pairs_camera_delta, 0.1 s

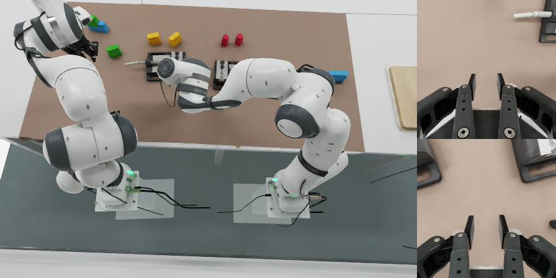R -71 -236 1223, 21 0 98, 94 27 -20, 34. L -485 -326 1081, -1 31 95, 100 -4 2, 35. Camera 1177, 1 -31 -95

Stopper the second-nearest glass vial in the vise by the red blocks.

R: position x=-45 y=+23 z=+8 rotation rx=+15.4 ry=+1.3 rz=+1.3 grip=+1 | L: position x=+0 y=+0 z=+0 rotation rx=+0.0 ry=+0.0 rz=-0.1 grip=-1
